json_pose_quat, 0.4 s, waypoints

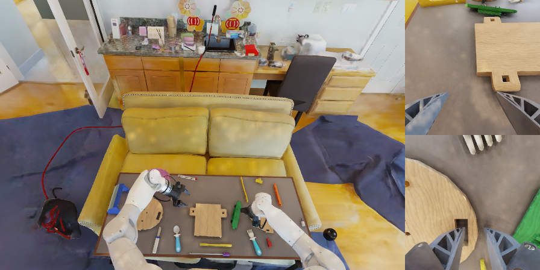R 452 -244 226, 26 -1 -97, 6 100 1, 24. L 497 136 257, 1 -67 -75, -100 -1 0, 65. Camera -59 54 1451, 67 1 -74, 5 -100 3
{"right": {"position": [0.452, -0.244, 0.226], "rotation": [0.131, 0.028, 0.991, 0.001], "gripper": 0.024}, "left": {"position": [0.497, 0.136, 0.257], "rotation": [0.251, 0.663, -0.658, 0.254], "gripper": 0.065}}

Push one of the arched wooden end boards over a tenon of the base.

{"right": {"position": [0.454, -0.245, 0.221], "rotation": [0.131, 0.028, 0.991, -0.001], "gripper": 0.000}, "left": {"rotation": [0.251, 0.664, -0.657, 0.254], "gripper": 0.064}}
